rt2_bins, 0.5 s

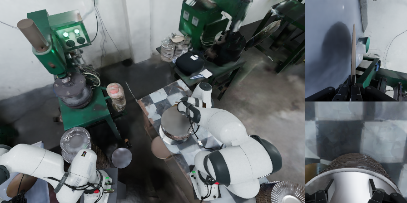R 368 -291 149, -1 7 -100, -90 -43 -2, 65. L -38 782 71, 89 24 -39, 36 16 92, 2. Camera -123 -8 1211, 51 -3 -86, -6 -100 0

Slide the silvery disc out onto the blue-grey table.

0 128 128 128 128 128 128 71 128 128 128 128 128 127 254
